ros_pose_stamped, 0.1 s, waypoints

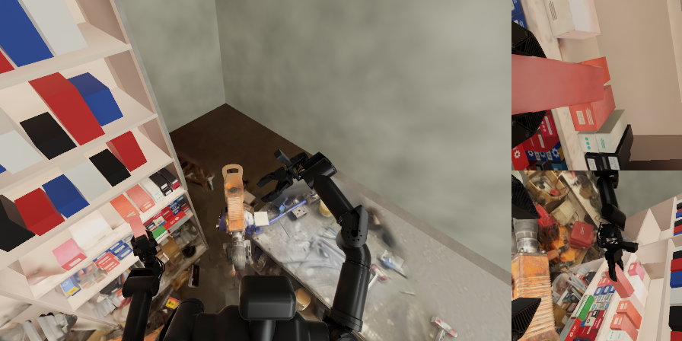R 519 35 369, -33 77 -55, 94 24 -23, 89. L 409 641 83, 70 63 -33, 62 -77 -15, 53. Camera -62 17 1206, 65 4 -76, 7 -100 1
right_pose: {position: {x: 0.5188, y: 0.0352, z: 0.3689}, orientation: {x: -0.583, y: -0.661, z: -0.203, w: 0.427}}
right_gripper: {position: 0.0891}
left_pose: {position: {x: 0.4090, y: 0.6414, z: 0.0833}, orientation: {x: -0.781, y: -0.232, z: -0.523, w: 0.249}}
left_gripper: {position: 0.0533}

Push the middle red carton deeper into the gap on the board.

right_pose: {position: {x: 0.5186, y: 0.0356, z: 0.3691}, orientation: {x: -0.583, y: -0.662, z: -0.201, w: 0.425}}
right_gripper: {position: 0.0882}
left_pose: {position: {x: 0.4124, y: 0.6534, z: 0.0841}, orientation: {x: -0.778, y: -0.254, z: -0.521, w: 0.242}}
left_gripper: {position: 0.0143}
